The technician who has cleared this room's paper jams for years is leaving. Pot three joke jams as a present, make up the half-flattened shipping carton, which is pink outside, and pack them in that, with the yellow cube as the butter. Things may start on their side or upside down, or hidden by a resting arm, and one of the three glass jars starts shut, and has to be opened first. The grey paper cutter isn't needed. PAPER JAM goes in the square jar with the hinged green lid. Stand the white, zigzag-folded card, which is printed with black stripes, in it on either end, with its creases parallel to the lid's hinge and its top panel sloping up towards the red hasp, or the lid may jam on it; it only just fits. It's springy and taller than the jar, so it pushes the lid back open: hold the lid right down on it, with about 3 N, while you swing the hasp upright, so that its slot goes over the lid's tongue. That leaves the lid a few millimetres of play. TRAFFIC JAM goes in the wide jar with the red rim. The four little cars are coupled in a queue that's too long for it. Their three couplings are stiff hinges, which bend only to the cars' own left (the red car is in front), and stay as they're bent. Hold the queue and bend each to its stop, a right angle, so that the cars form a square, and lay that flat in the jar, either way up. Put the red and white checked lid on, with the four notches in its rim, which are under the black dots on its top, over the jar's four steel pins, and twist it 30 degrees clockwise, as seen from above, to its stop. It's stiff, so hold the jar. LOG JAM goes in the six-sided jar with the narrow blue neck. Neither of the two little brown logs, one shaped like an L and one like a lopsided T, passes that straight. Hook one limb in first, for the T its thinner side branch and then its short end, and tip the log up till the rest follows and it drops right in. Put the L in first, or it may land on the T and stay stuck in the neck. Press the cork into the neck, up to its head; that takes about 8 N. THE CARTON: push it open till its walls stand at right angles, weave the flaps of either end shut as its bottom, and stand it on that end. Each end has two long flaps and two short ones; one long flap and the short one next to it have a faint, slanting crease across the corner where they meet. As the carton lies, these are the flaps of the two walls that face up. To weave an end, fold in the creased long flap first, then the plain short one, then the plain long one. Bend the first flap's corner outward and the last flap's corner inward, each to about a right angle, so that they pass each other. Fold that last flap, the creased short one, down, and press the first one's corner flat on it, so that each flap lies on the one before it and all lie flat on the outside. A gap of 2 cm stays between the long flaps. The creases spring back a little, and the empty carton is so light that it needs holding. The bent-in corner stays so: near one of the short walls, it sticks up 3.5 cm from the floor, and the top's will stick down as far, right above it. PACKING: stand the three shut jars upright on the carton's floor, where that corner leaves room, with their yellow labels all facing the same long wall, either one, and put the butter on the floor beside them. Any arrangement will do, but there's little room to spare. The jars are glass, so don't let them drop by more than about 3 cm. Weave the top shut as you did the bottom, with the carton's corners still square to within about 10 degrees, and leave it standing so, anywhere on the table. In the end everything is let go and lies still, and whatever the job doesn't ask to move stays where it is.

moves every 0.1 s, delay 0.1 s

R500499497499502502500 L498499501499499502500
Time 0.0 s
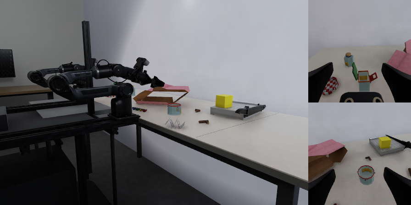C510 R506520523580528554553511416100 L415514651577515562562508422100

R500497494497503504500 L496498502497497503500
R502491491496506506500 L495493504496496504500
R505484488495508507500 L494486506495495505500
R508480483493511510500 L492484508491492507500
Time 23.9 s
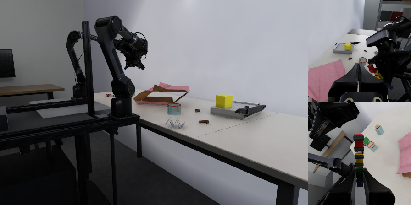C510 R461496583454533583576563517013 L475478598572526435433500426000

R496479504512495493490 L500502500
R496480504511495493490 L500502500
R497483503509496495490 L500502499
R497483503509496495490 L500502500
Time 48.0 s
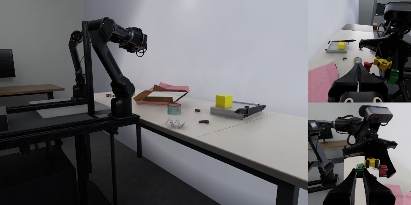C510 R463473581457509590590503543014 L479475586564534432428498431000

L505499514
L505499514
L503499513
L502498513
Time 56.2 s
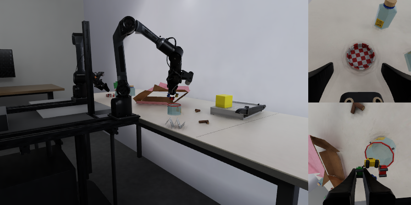C510 R527536537501582557472555421014 L400550688552570548567501426098

R505513497 L507498496500502498500
R504511498 L506498496500502497500
R503508498 L506498496500502497500
R502506499 L506498496500502497500
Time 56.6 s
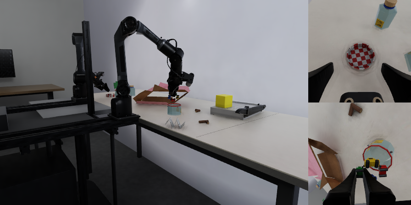C510 R528538537502583556473554420014 L400550688552570548567501426098

R502505499 L507498496500502498500
R502505499 L506498496500502498500
R502505499 L506499496500502498500
R502505499 L505499496500502498500
R502505499 L506499496500502498500
R502504499 L506499496500502498500
R501502500 L506499496499502498500
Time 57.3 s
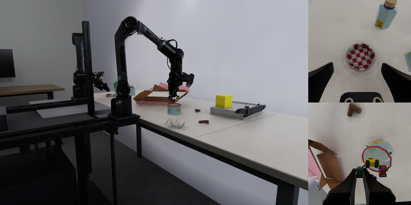C510 R528539536502583555472554420014 L400550688552570548567501426098

L505499495499502498500
L506499495499502498500
L506499496500502498500
L506499496500503498500
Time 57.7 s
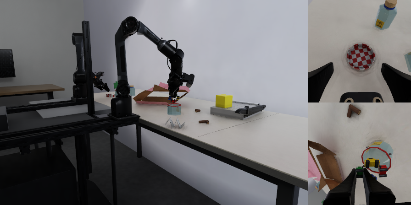C510 R528540536502583555472554420014 L400550688552570548567501426098

R501501500 L506499495500503498500
R501502501 L506499495500502498500
R501504501 L506499495500503498500
R501507501 L506499495499503498500
R501509501 L506499495499502498500
R500511501 L507499495499502498500
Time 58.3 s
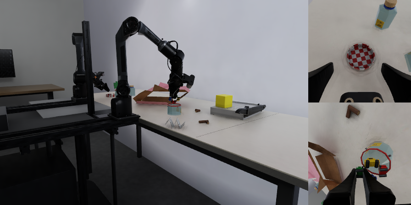C510 R529542537502584555472553420014 L400550688553570548567501426098

R500512500 L506499496500502498500
R500513500 L505499496500502498500
R500515500 L505499496500502498500
R500516501 L506499496500502498500
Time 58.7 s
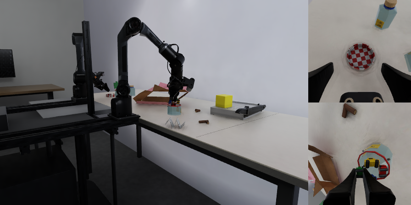C510 R528546537502584555472553420014 L400550688552570548567501426098

R500512501 L506499496500502498500
R500511500 L506499495499502498500
R500510500 L506499495499502498500
R500510500 L506499495499502498500
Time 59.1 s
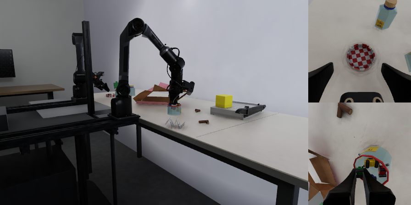C510 R529550537502584555472553420014 L400550688552570548567501426098

R500508501 L506499495500502498500
R500508501 L505499496500503498500
R500508500 L506499495500503498500
R499509500 L506499495500503498500
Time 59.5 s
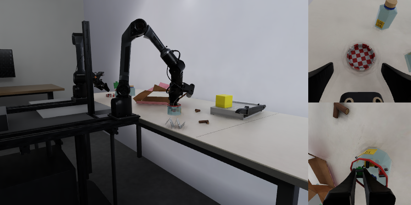C510 R529553537502584555472553420014 L400550688552570548567501426098

R499507500 L507499495500503498500
R499504501 L507499495499503498500
L506499495499503498500
L506499495500502498500
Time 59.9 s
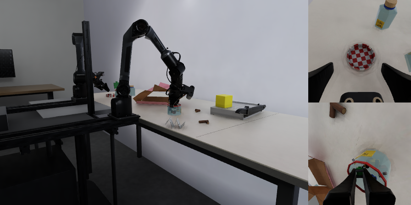C510 R529554537503584555472553420014 L400550688553570548567501426098

L506498496500502498500
L506498496500502498500
L506499496500502498500
L506499496500502498500
L505499496500502498500
L506499495499502498500
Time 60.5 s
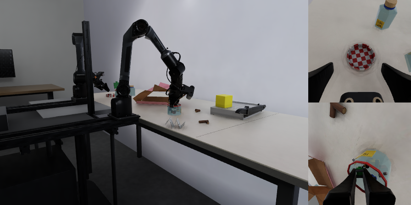C510 R529554537503583555472553420014 L400550688552570548567501426098

L506499495499502498500
L506499495499502498500
L506499495500503498500
L506499495500503498500
R500500500501500501514 L506499495500503498500
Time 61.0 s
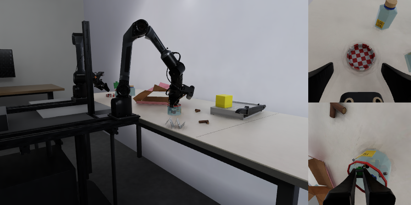C510 R529554537503583555472553420014 L400550688552570548567501426098

R500500500501500501507 L506499495500503498500
L506499495500503498500
L507499495500503498500
L507499495499503498500
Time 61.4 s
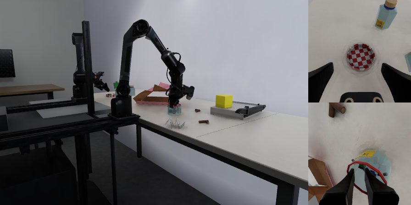C510 R528555537502583555472553420020 L400550688552570548567501426098

L506499495499503498500
L506499495499502498500
L506499496500502498500
L506498496500502498500
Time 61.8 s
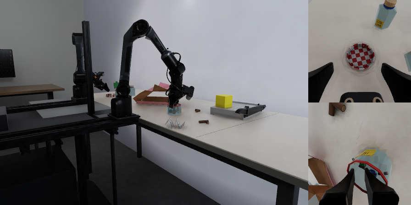C510 R528555537501583556472554420020 L400550688553570548567501426098

L506498496500502498500
L506499496500502498500
L505499496500502498500
L505498496500502498500
L506498496500502498500
L506499496499502498500
L506499496499502498500
L505498496500502498500
L505499496500502498500
L506499496500502498500
L506499496500503498500
L513502497500504497500
L520506498500505496500
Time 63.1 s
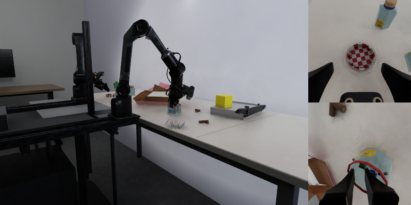C510 R528555537501583556472554420020 L400550688553570548567501426098

L525511502500504496500
L525513506501503496500
L522512508501502497500
L517510510502502498500
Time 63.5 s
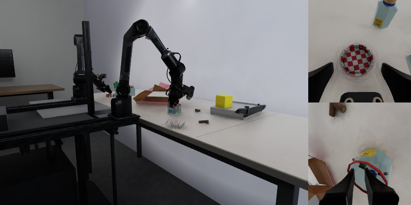C510 R528555537501583556472554420020 L406556690554570546566499425098

L513507509
L511506508502501499500
L510504506
L509502505
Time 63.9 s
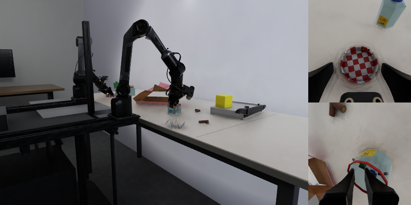C510 R528555537501583556472554420020 L407559693553571547567500426098

L510502504
L511502503501502498500
L512502502501502498500
L511500501501502498500
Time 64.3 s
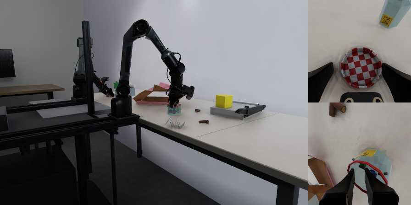C510 R528555537501583556472554420020 L408561694552571547567500426098

L510499500501502498500
L508497499501503498500
L508497498501503498500
L507497498501503498500
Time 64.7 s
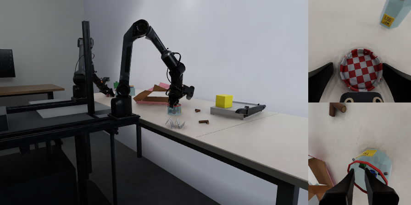C510 R528555537501583556472554420020 L409562695552571548567500426098

L507498497501503498500
L507497497501503498500
L507497497501503498500
L507497498501503498500
L507497498501503498500
L507497497501502498500
L507497497501503498500
L507497497501503498500
L510496496502504497500
L513495495502504496500
L514494494502505496500
L513495494502504496500
L510497494501503497500
L506498495500502498500
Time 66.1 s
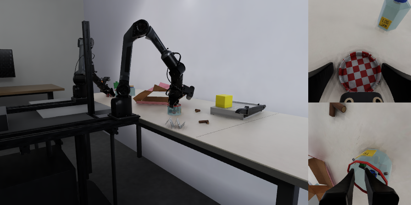C510 R528555537502583556472554420020 L410561696554569548566501425099

L503500495
L501501496499501499500
L501501496499501499492
L502501496499501499492
L503501495499501499485
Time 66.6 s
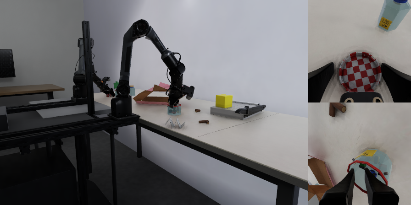C510 R528555537502583556472554420020 L410561696554569548566500425092

L503500495499502499485
L503500496499502499485
L503500496499502499485
L503500496499501499492
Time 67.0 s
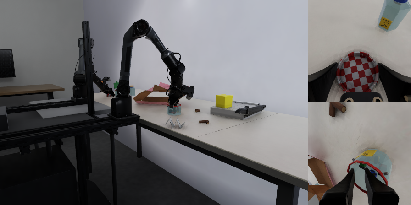C510 R528555537502583556472554420020 L410561695554569548566500425081

L503500496499501499492
L503500495499501499492
L503500496
L503500496
L503500496
L503500496
L503500496
L503500496
L502500496
L502500496
L502500496
L502500496
L502500496
L502500496
R500496497 L503493496
R500491494 L503486496500501500490
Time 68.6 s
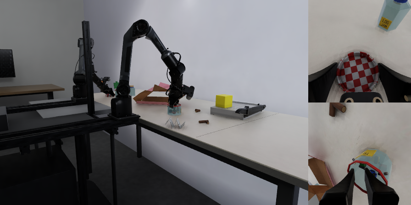C510 R528554537501583556472554421020 L410561695554569548567499426081

R499481493 L504472499506498501490
R499473493 L507460502512496503490
R499466494 L512449502516494502490
R498462495 L514444503517493501490
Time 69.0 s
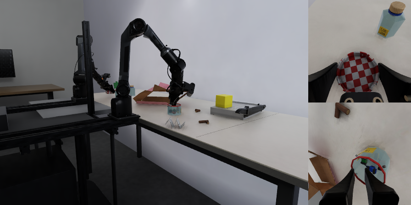C510 R529548535501583556472554421020 L412549696550566557570509429081

R496471499497498497500 L516447501514494498490
R495482502494496494500 L517453499511495496490
R494491505492495491500 L518457498509496495490
R496495504494496493500 L513469499507498496490
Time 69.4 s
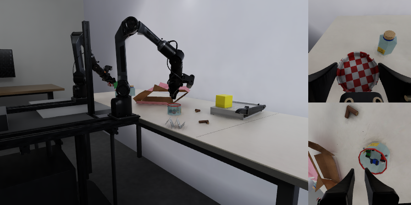C510 R527540535503585553477552418020 L416534697546556568575516436081

R497496504494497492509 L517468499505499495490
R496497504493496491509 L522464498504499493490
R495496506492495489505 L527458497505499491490
R496497504494496491500 L521465497504499492490
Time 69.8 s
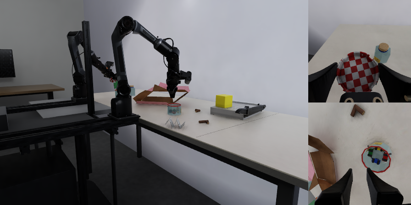C510 R526539537508588548486548413029 L422525696548551571578513438081

R496496504494496490505 L522467495502500492490
R495495505494494488505 L526466492500501490490
R494495507494494486500 L531463490499502489490
R494494507494493486506 L533464487497503488490
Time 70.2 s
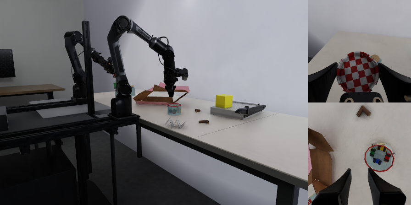C510 R524537540514589543497544410033 L430516694552548571579506439081

R495494508495493486506 L534465484495503487490
R495493508496493485500 L535466482493503486490
R497495505497496489500 L525474488496503490490
R497495506498496489507 L525476485495503491490
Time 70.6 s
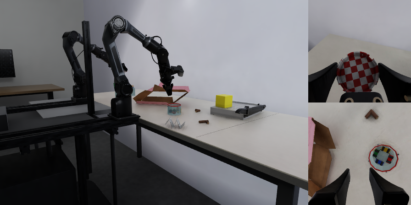C510 R522536542522589541511539409039 L440508690559546566577492437081

R497494507499495488507 L528476481493504490490
R496492509499493486500 L533473476491505489490
R497493507500495488500 L525476482493504491490
R497493507500495488506 L525478480492504491490
